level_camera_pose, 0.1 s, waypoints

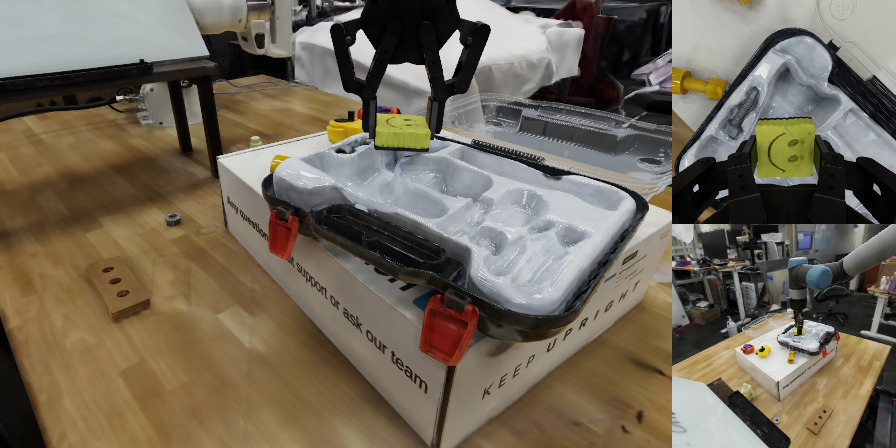R 62 130 415, 0 100 0, 100 0 -6, 46. Camera 331, 0 51 86, 100 1 0
R516532354500600500600500494046

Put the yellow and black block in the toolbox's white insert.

R526532342500600500600500494006
